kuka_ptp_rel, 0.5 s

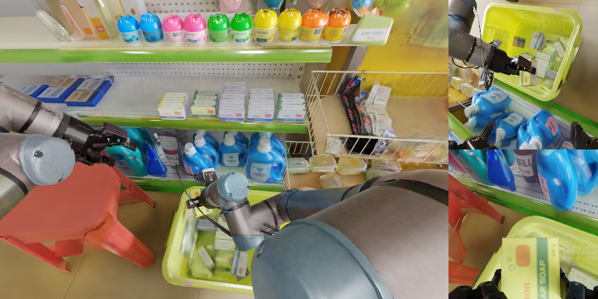R joints 118 -63 125 -178 -74 -173, 411 139 372, 23 45 -86, 47 -83 -30, 65. L joints 88 -110 120 -116 -118 -22, 403 315 656, 24 -47 -85, -22 82 -52, 88. Camera 74 -20 1093, 64 10 -76, 10 -99 -5

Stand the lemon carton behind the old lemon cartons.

R: PTP_REL {A1 -2.24, A2 -1.72, A3 -3.27, A4 1.34, A5 15.30, A6 -13.72}
R: GRIP(25.2)
